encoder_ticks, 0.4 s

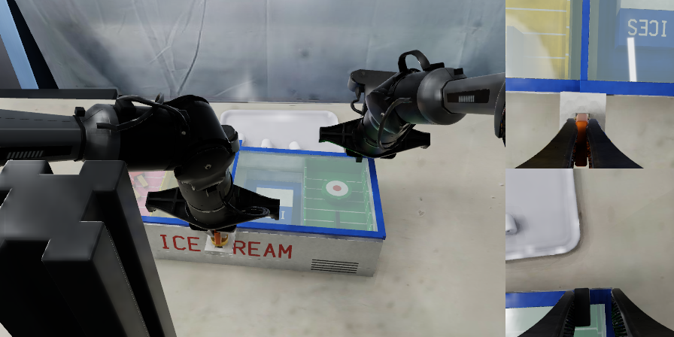R joints 16 104 -63 -26 24 41, 433 -218 115, 58 -4 -82, -7 -100 0, 25. L joints -59 102 -73 16 57 -61, 250 11 123, 32 -2 -95, -6 -100 0, 8. Camera -157 -48 592, 75 2 -66, 3 -100 0
2229,3226,1332,1757,2316,2515,25,1380,3210,1217,2228,2693,1354,8

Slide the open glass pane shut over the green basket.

2229,3226,1332,1757,2316,2515,24,1382,3208,1231,2226,2673,1356,0
